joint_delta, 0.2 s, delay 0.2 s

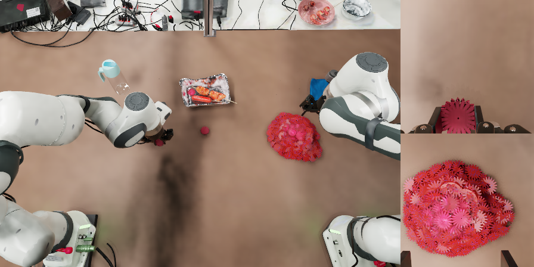R joints 6 -17 14 -150 5 134 52, 387 -384 205, 0 0 -100, -60 -80 0, 87. L joints -28 14 -14 -142 5 156 -54, 352 205 60, -1 -3 -100, 15 -99 2, 34. Camera -2 4 1070, 36 3 -93, 2 -100 -2

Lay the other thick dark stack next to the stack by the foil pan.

R500500500500500500500501 L374640513725555403345466
